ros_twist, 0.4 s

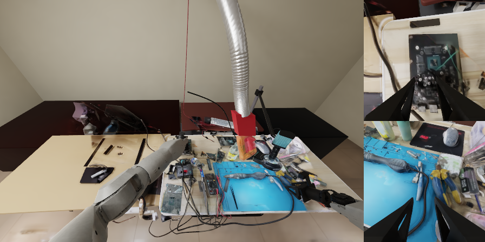R 460 -591 65, 67 21 -72, 31 -95 1, 46. L 769 45 50, 47 -3 -88, -8 -100 -1, 45. Base. Camera 152 63 812, 78 -2 -63, -2 -100 1

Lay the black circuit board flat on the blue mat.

right_twist: {linear: {x: 0.000, y: 0.000, z: 0.000}, angular: {x: 0.00, y: 0.00, z: 0.00}}
right_gripper: {position: 0.047}
left_twist: {linear: {x: -0.003, y: -0.001, z: 0.029}, angular: {x: -0.01, y: 0.01, z: -0.01}}
left_gripper: {position: 0.000}
cmd_vel: {linear: {x: 0.000, y: 0.000}, angular: {z: 0.000}}
